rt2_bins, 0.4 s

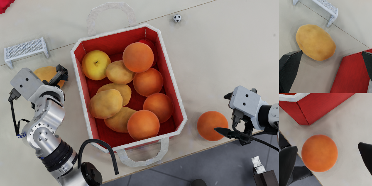R 241 -206 109, 38 62 -69, 83 -56 -4, 81. L 414 187 106, 75 7 -66, 43 -80 41, 81. Camera 74 33 927, 30 -6 -95, -21 -98 0

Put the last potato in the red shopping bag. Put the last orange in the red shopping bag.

0 108 118 115 116 136 126 0 129 132 114 103 163 178 0
